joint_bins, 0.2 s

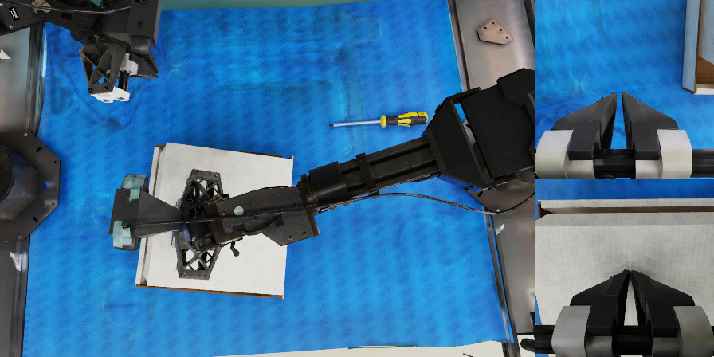R joints 13 36 -25 -10 58 25, -102 117 105, 8 39 -92, 99 -14 2, 0. L joints 35 -14 35 -19 51 53, 150 164 145, -2 -41 -91, -99 13 -3, 0. Camera -170 -7 771, 20 -1 -98, -6 -100 0

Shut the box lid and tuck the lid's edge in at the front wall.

127 132 125 129 128 127 0 128 128 128 128 128 128 0
